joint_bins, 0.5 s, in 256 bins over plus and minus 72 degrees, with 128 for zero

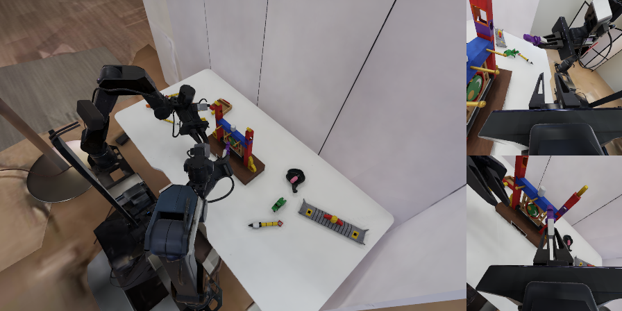R joints 44 99 -23 -57 -18 -23, 313 -99 214, 87 39 -31, 50 -72 48, 9. L joints -26 123 -49 -55 -71 -8, 300 8 200, -15 -98 -12, -90 8 44, 23. Camera 30 -471 900, 37 43 -82, 76 -65 0

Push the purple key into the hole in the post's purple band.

134 130 110 157 107 164 0 128 128 128 128 128 128 62
